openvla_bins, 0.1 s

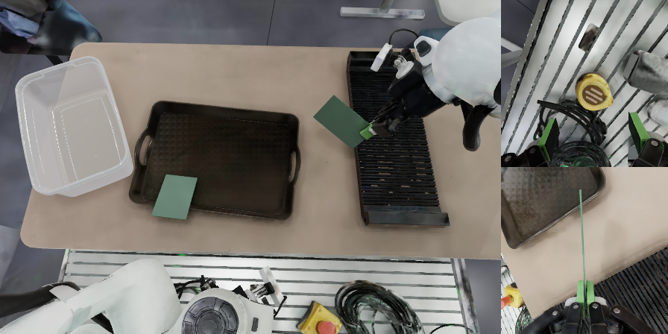R 260 -78 706, -45 41 79, 49 -63 60, 2. L -50 321 717, 0 36 93, 58 76 -29, 84. Camera 759, 0 -37 -93

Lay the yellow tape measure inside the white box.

137 121 130 133 129 118 0 128 128 128 128 128 128 254
